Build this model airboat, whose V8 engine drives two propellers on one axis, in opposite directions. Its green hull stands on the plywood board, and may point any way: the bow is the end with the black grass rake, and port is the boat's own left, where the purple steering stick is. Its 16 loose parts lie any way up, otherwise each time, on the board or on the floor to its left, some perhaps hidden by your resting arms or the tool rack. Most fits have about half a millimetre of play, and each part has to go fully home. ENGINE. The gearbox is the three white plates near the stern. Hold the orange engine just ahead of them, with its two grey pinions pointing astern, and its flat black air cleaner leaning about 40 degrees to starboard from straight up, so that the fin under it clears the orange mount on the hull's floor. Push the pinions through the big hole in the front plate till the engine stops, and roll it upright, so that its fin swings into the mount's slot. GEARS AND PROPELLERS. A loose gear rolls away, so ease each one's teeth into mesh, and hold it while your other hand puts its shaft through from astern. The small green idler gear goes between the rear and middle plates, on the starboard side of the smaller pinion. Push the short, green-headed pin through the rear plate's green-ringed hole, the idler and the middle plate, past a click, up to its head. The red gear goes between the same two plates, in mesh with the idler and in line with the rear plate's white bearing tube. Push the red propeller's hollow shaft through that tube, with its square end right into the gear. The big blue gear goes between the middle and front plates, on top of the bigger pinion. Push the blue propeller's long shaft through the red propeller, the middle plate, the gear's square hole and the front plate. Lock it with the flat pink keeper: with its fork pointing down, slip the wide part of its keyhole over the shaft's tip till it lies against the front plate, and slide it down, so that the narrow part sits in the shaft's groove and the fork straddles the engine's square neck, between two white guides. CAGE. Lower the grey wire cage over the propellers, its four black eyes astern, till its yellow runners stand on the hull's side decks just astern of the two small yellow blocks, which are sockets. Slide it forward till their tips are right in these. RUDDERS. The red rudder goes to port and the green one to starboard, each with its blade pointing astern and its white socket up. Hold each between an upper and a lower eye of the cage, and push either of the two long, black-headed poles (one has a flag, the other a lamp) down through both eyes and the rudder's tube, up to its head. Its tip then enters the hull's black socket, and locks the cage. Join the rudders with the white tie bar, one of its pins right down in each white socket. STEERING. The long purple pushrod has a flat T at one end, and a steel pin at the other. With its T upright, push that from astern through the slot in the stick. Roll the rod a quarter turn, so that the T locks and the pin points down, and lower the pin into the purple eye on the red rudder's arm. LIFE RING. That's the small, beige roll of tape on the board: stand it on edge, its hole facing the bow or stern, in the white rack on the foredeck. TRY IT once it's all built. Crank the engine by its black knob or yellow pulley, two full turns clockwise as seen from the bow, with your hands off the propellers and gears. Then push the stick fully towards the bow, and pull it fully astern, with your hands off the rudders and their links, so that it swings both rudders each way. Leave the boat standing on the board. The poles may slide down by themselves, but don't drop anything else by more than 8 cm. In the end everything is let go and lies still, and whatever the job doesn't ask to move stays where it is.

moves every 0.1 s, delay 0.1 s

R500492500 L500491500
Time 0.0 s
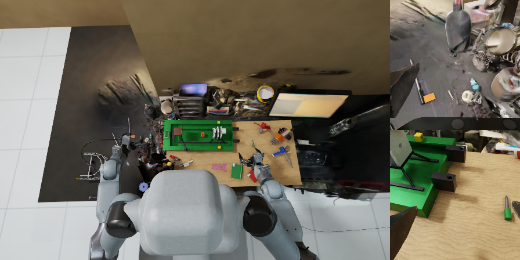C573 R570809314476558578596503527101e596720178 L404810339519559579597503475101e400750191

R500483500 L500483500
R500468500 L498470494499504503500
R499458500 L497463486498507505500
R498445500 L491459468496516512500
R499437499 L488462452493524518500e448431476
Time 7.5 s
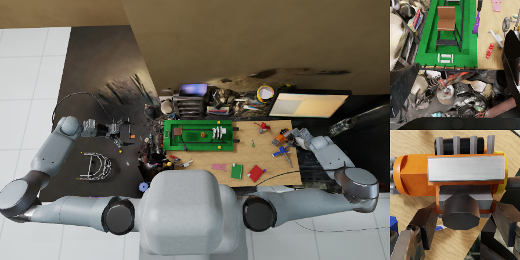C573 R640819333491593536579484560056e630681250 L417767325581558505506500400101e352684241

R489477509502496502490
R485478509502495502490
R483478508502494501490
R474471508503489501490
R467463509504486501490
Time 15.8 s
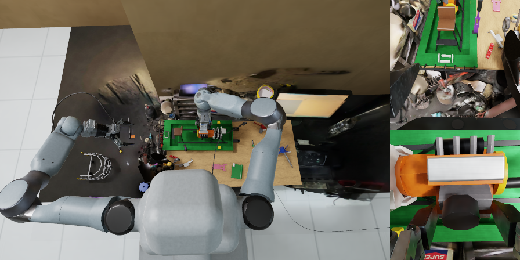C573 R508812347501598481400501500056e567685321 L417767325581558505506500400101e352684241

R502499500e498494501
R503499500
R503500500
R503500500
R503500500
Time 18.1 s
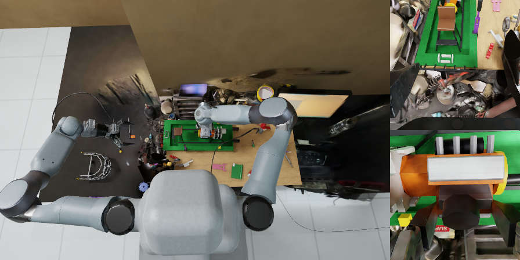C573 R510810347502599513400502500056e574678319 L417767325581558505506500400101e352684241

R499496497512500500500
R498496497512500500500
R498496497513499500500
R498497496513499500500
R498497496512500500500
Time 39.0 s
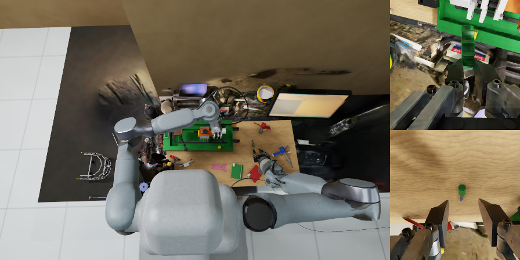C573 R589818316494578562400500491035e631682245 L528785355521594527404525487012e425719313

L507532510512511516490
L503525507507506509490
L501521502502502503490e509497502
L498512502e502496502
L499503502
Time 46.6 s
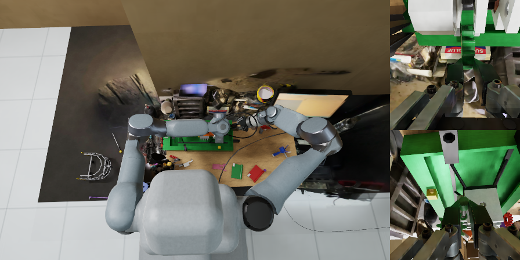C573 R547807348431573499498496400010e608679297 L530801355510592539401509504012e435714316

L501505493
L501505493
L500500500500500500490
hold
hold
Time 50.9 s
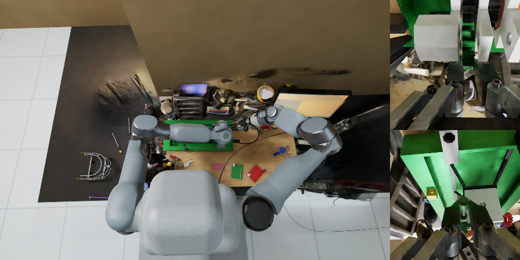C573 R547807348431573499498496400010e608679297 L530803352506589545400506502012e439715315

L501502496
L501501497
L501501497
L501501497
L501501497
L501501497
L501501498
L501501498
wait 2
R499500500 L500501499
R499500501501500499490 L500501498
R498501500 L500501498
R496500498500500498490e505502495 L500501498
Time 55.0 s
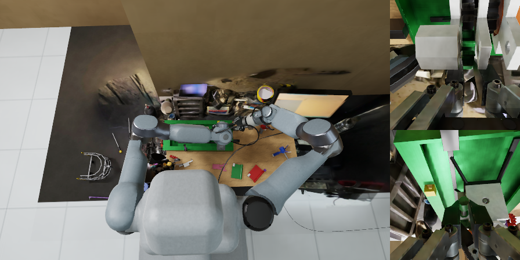C573 R542808348433575500497497400010e609680295 L530804351506589545400505503012e439715316

R495500500
R495500500
R495499500
R495499500
R495499500
R495499500
R495499500
R495499500
R496499500 L500499501501499500514
R496499500 L500499501501499500507
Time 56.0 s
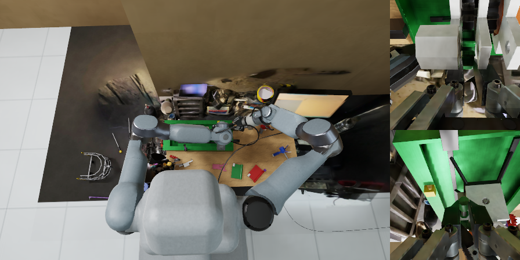C573 R542808348434575500497497400010e609679295 L531804351507589545400506503013e439715316

R495499500
R494499500 L497500501
R493499500 L497500501
R493499500 L498500501
R495498500
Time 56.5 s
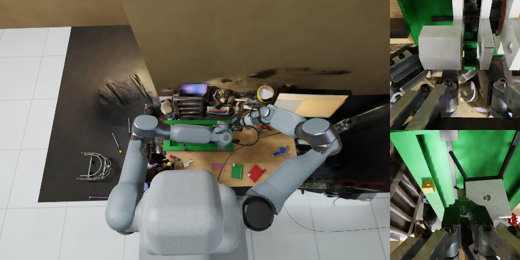C573 R539808348433575500497497400010e608679296 L531804350506589546400506503019e439715316

R496498500
R496498500
R496498500
R496498500
R496498500
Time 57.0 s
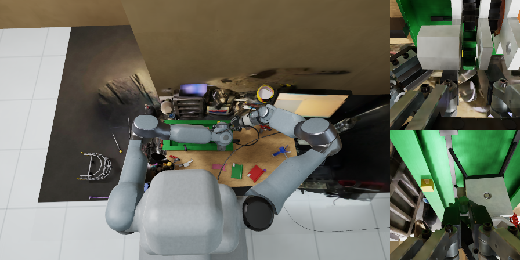C573 R538808348434575500497497400010e608679296 L531804350506589546400505503019e439715316

R496498500
R497498500
R497498500
R498498500
R498498500
hold
hold
R500500500
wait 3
R499500500500500499490
R498501501
R497501501
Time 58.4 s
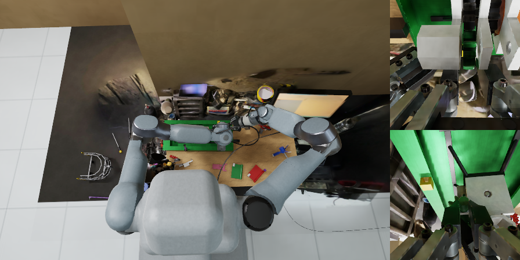C573 R538808348434575500497497400011e608679297 L531804351506589546400505503019e439715316

R500500500
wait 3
R500500500500500500514
R500500500500500500508
R500501500500500500505
R501503498
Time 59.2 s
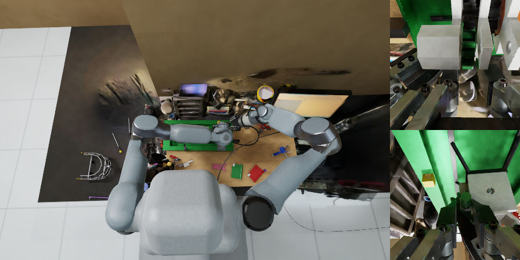C573 R537807349433575500497498400017e608679296 L531804351506589546400505503019e439715316

R502503497
R502503497
R506499497 L498492496
R511494497 L496484493
R519486496500501499500 L491470485
R526482497500503498500 L485461479500501498500
R524482487502510498500 L466466476502504490500
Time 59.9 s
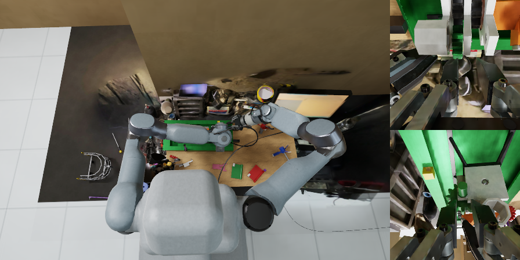C573 R540801348433574500497498400017e612676291 L526796347505589546400505502019e432712315

R518484476505517498500 L450475475503507483500e402484482
R507486460506519500500 L440482473503508481500e387487461
R496485455507519502500 L443481472503509480500
R485487454506518505500 L445486471502508481500
R477490455505516507500 L448487474502507482500
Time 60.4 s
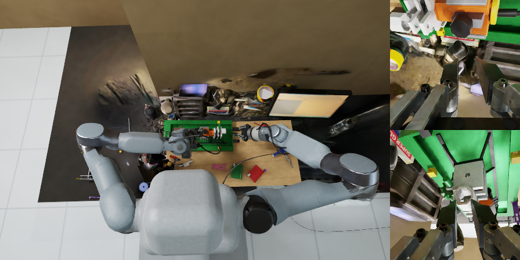C573 R546792336438572530467510406017e627674261 L499784339537579549407535514019e386704298

R470498459503513508500 L450488476502506483500
R464505464501510508500 L448488480502505484500e447480404
R459514466498505507500 L451490481502505485500e464480411
R456521467496502506500 L452491485502504486500
R456526469496499505500 L457493488502503488500
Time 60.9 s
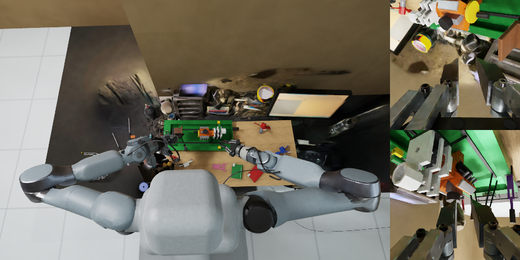C573 R528791320435560546448509415017e628680255 L475777329565560546425560527019e355694255

R456527471496498504500 L461495490501502489500
R456528476497497503500 L468497491500502491500
R455528478497496503500e461532560 L471498493501502493500
R455528480498494503500e455532556 L475497494501502493500
R456529480499493502500 L475497494501502493500
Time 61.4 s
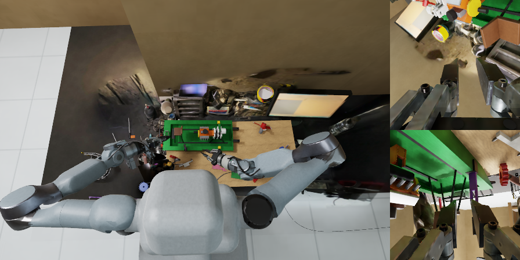C573 R502801309427555540452500412017e613690290 L458773324578545544439572533019e351686236

R459529483499494500500 L475497494501502494500
R460527484500493500500e452529534 L475498494501502494500
R467523488501494500500e452521531 L471496493501502492500
R475522490501494499500 L466495491501503490500
R485519493501496498500 L469498493501502493500
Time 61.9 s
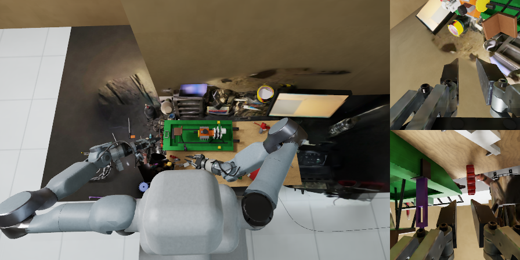C573 R479811302420552530463497407017e591704308 L446769321586531540453580538019e351684231

R489514497501498498500e475507512 L476501496500501495500
R498510499e482502509 L488500497500501497500
R503507499 L495502500
R507507502
R506506501
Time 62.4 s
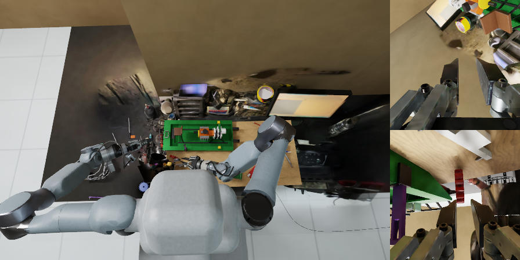C573 R473814300420552528465498406017e582707312 L438768319588526539459582540019e351684230

R506506501
R506506501
R504504501
R502502500
R502501500
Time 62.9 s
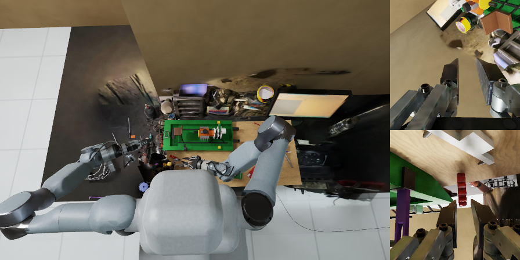C573 R474815301420553529465499406017e582707312 L438768319589525539459582540019e351684230

hold
hold
hold
hold
R493504502500499500518
R486509504500499500518
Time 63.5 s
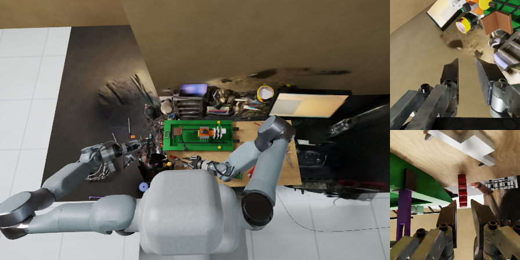C573 R475816301421554528466499406020e581707312 L438768319589525539459582540019e351684230

R479512507501500500512
R477514508e466509510
R481510507e471505509
R489508505
R496505503
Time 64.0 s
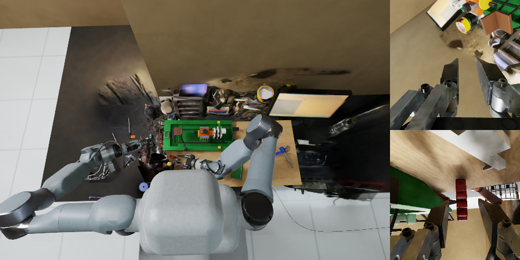C573 R466821303420554528466499406034e571711316 L438768319589525539459582540019e351684230

R498501500
R500500500
hold
R500500500499500500465
R500500500499500500465
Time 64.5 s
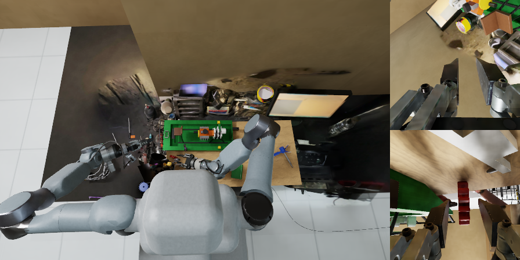C573 R465822304421554528466499406029e569711316 L438768319589525539459582540019e351684230

R500499501500500500477
R500500500500500501489
R499500500500500501488
R500501500500500500489
hold
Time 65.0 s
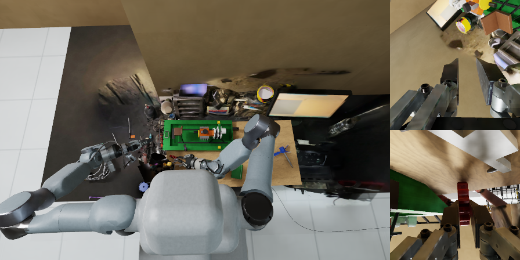C573 R465822304420553528466499406012e569711316 L438768319589525539459582540019e351684230

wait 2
R506494499 L500500500500500500540
R512489499 L500500499500500500540
R525481498 L500500499500500500535
R534475495 L500500499500500500516
R529459497501500501490 L500500500500500500506
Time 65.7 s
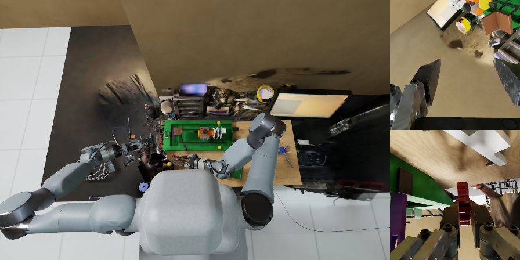C573 R472817303420553528466499406012e575705316 L438768319589525539459582540061e351684230

R518445499 L500500499
R501434503503499502490
R491431504504499502490e529455488
R483430508505498504490e527460485
R479430513506498505490
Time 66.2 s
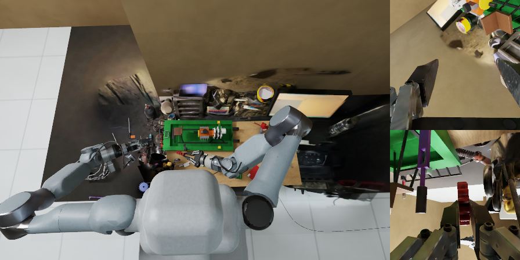C573 R477789305419551530467504406012e587684313 L438768319589525539459582539064e351684230

R466451523512496507490
R453470531517494509490
R456492534517495508490e477527514
R461502533515496508490e478532512
R474503525510498505490
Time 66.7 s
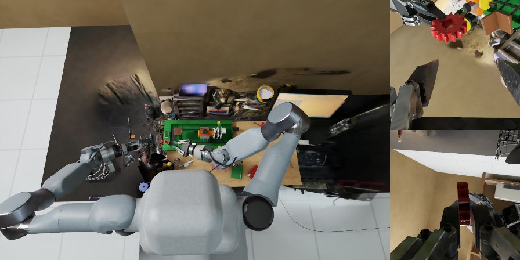C573 R458772318411532533474523406012e583681315 L438768319589525539459582540064e351684230

R483496517507499503490
R492494509503500502490
R497498503
hold
hold
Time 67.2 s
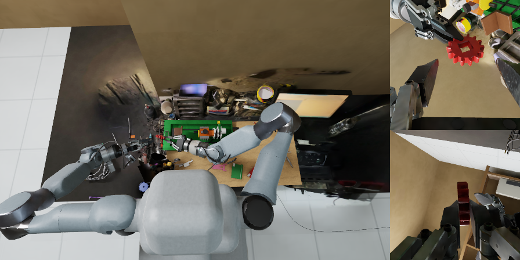C573 R453771323410526534474529408012e579686317 L438768319589525539459582540064e351684231

R499498500
R499498500
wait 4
L507501504
L515502507500499501500
L524504510
L528505512
L521504509
L513503505
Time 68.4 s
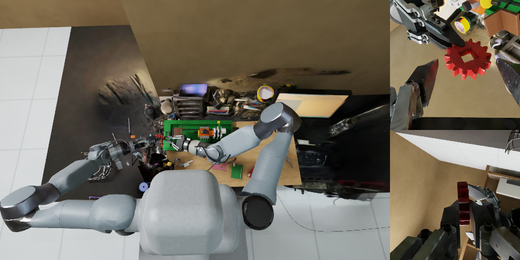C573 R452771323410526534474529408012e579686317 L448770323588526540458582539064e351686235

L505502503
L502501501
hold
hold
L500501501500500500475
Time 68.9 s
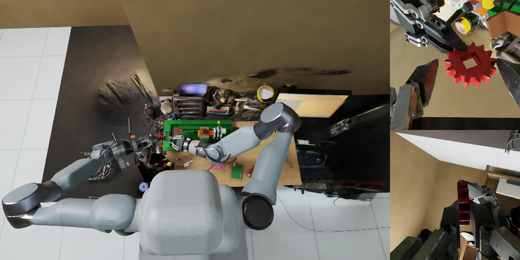C573 R452771323410526534474529408012e579686317 L450771324588526539458582539064e352688238

L500501501500501501475
L500500501500501501482
L501499500500500500486
L501499500500500500486
L501499500500500500486
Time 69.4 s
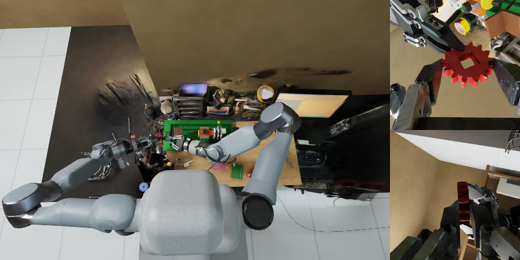C573 R452771323410526534474529408012e579686317 L449771324588527539458582539053e352688238

R500501500500500500514
R500501500500500500508
R500500500500500500506
hold
hold
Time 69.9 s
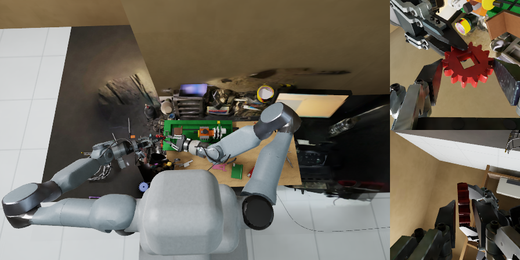C573 R452771323410526534474529408020e579686317 L450771324588526539458582539053e352688238

hold
R506498498 L495502502
R513496496 L490502504
R511498497 L493502503
R504500498 L497501502
L500500500
hold
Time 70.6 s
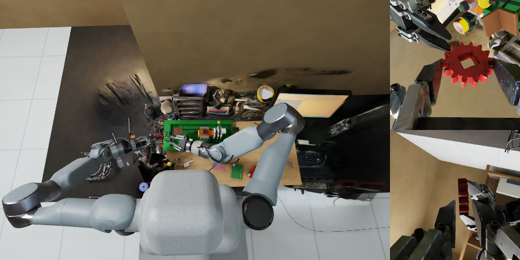C573 R456770323410526534474529408020e582685316 L448772325588527539458582539053e352688238

hold
hold
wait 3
R509501503498503499532 L504500501500499502490
R519502505495506499532 L508501502500498504490
R535504509491512497522 L517500502499498506490
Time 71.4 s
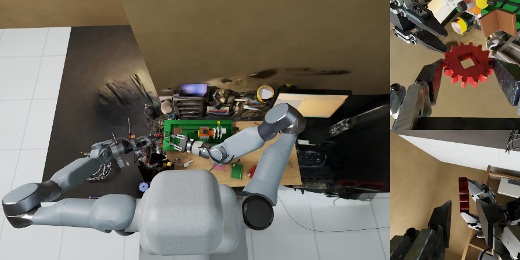C573 R458770323411527536471527408037e584684314 L448772325587529540455581538053e352688238

R546505511488517496506 L524501503498498508490
R557502513486520495500 L532500503498497510490
R565499514483522495500 L536501503498497511490
R567496515483523495500e550475455 L539501502498497511490
R566494515483523494500e547476450 L537502503498497511490
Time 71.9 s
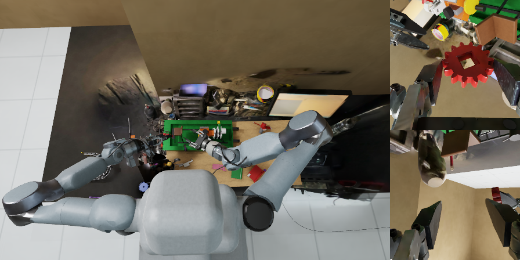C573 R487772330430546555442508419051e602675301 L460776328577546545438572532053e352689241

R565495516483523495500 L537502503498497511490
R564494517485523495500 L535503504498497511490
R566496518485523495500 L542505504502505513490
R565496518484523495500 L547507506506512515490
R566496520484524495500 L547505508510520515490e523524552
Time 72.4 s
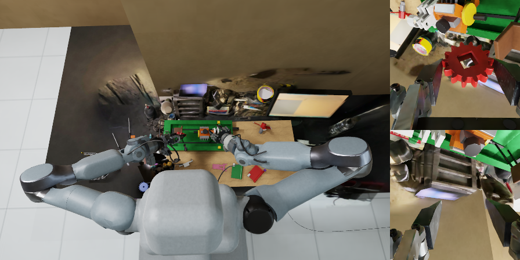C573 R523772337462571559413494452051e620665276 L479780330563563545423555532053e357696260

R568496523485524494500 L545504508512525515490e525521546
R569499524485524494500 L542505511513525514490
R569501526486524494500 L542505511513527514490
R569510525486523494500 L540506511513527514490
R569518524485522494500 L540506512513526514490
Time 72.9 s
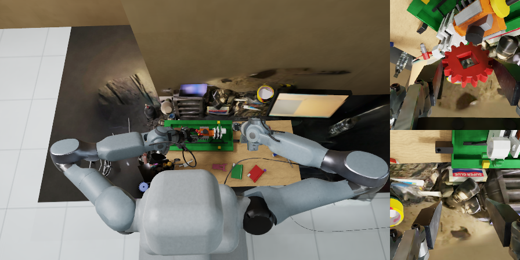C573 R557775344493590543400495496051e623662266 L503782333563572530438523575053e373702287

R566527522485522494500 L540506511513526514490
R564533522487521493500 L541505512513527515490
R559542519487519494500 L537506511512524514490
R555548517488518495500 L533505513512522512490
R547547514490516495500 L525506510509518510490e549462528
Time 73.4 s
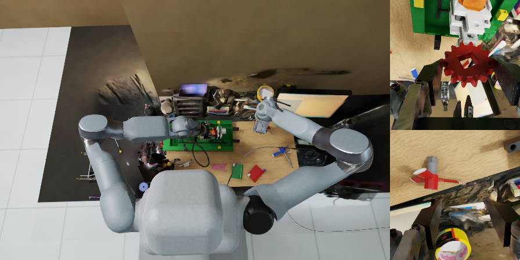C573 R587791352513598516405507531051e615660282 L525784337556581518480492598053e397695309

R539544512492513496500 L520505510508514509490e545462522
R527532510495509498500 L510507509506509507490
R521522507496506498500 L506509506503505504490
R510510505498503499500 L501507503
R503503504 L500502502e504494501
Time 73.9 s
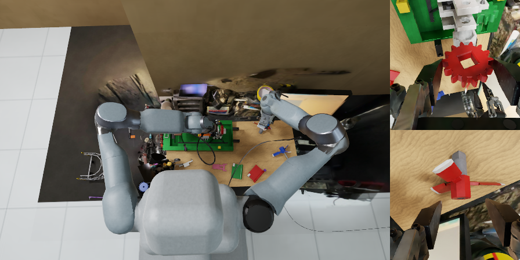C573 R602808355519598502413516546051e607669296 L533788339550585516501481598053e414685318

R499500502 Le502494501
L499500502
hold
hold
hold
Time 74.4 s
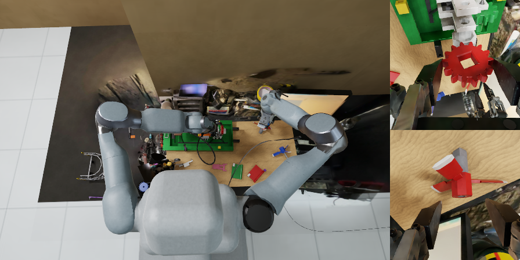C573 R602808356519598502413517546051e606670297 L533788340550585516501481598053e415684318

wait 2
R501508500
R503516500
R507524499
R508528500
R507522500
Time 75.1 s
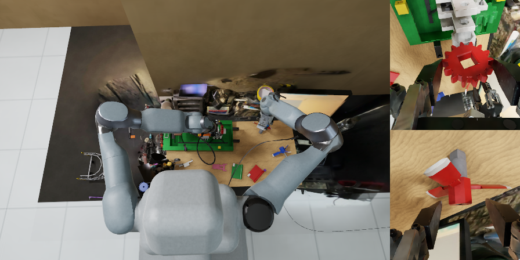C573 R603816356519598501413516546051e605674298 L533788340550585516501481598053e415684318

R505514501
R503505503
R501501501
hold
hold
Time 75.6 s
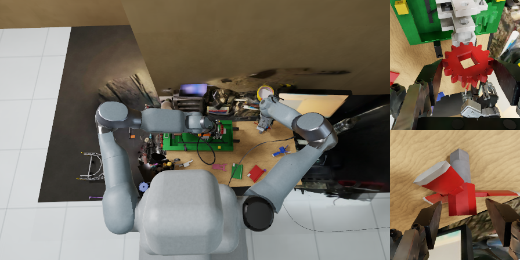C573 R604821356519598501413516547051e604677300 L533788340550585516501481598053e415684318

hold
R501500501500499500462
R500500500500499500462
R500500500500500500473
R501500500500500500487
R501500500500500500486
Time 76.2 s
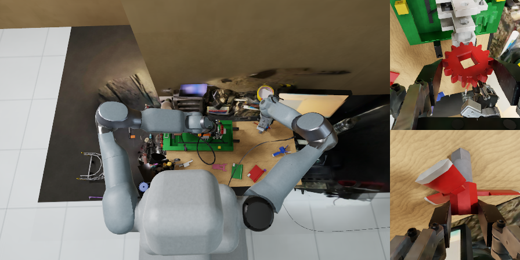C573 R604821356519598502413516546028e604677300 L533788340550585516501481598053e415683318

R500500500500500500486
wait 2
R500491500 L499500500
R500482500 L499500501
R490472498502505505490 L498500501
R480467493503509511490 Le504491501
R465470489505517519490 Le505489501
R452475486507523526490 L499500500
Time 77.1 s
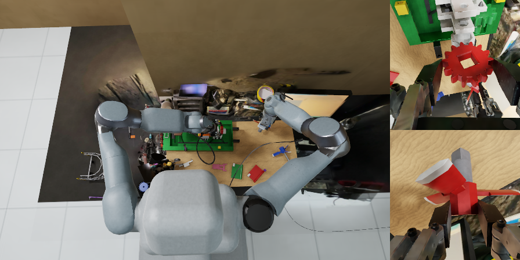C573 R600809354508600504417505556028e611672291 L533788340550585516501481598053e415682318

R449478482507525528490 L499501499
R448478481507526528490 L499500498
R447478482507525527490 L499500498500499500490
R448479480507524527490 L498500499
R455482483506521523490 Le504491501
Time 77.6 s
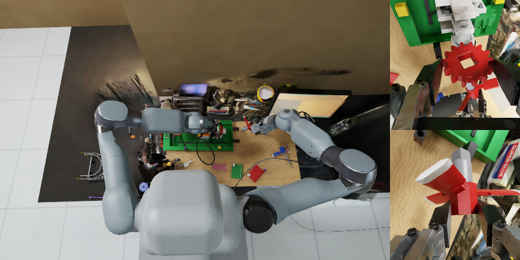C573 R575799346466591524461463584028e626675264 L532788340550585517500481598053e415681318

R463485484505517519490 Le504490501
R468489487504513516490 L499500500
R473493487503512514490 L499500500
R482508491501507509490 L499500499
R489522492500503505490
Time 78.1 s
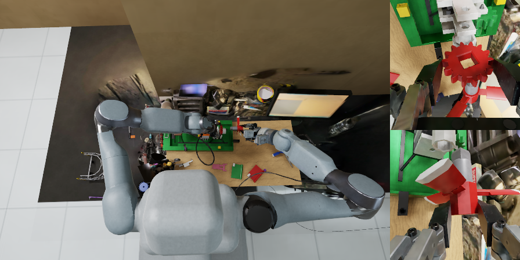C573 R559793341450575544499448586028e631681247 L532788340550585517500481598053e416679318

R496524496
R501522496
R501512499
R501505499
hold
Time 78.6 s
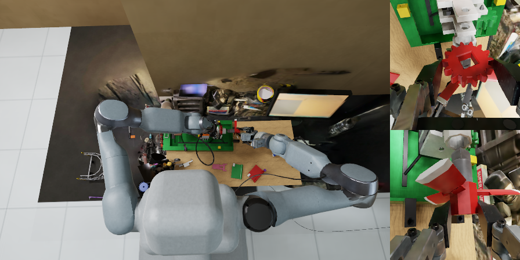C573 R557801340449573545502448586028e629680255 L532788340550585517500481598053e416679318

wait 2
L500503500498500500490
L500506499496500499490
L499506501497499499490
L498507501
L499508501
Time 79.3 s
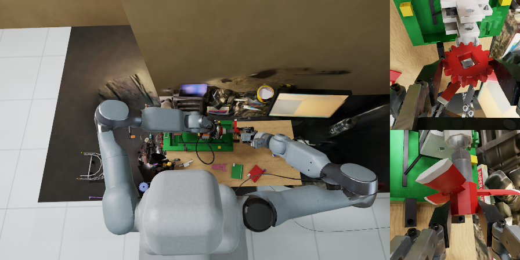C573 R557801340449573545502449586028e629680255 L532789339551585514500484599053e416680318

L500500500
L500500500500500500490
hold
hold
hold
